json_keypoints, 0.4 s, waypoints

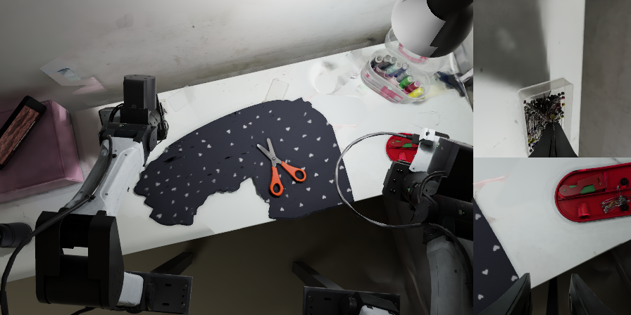R 291 -278 135, 38 -5 -92, -16 -99 -2, 28. L 406 252 30, 46 12 -88, 85 22 48, 1. Camera 175 37 910, 15 1 -99, 8 -100 0
{"right": {"points": [245.1, -272.1, 246.0, 295.2, -254.2, 135.7, 287.3, -301.7, 135.0]}, "left": {"points": [349.9, 238.2, 135.1, 414.5, 254.5, 34.7, 396.8, 249.9, 24.7]}}

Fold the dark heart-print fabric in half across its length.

{"right": {"points": [245.1, -272.1, 246.0, 295.2, -254.1, 135.7, 287.3, -301.9, 134.9]}, "left": {"points": [349.7, 238.3, 134.8, 418.9, 255.7, 37.0, 391.7, 248.7, 21.7]}}
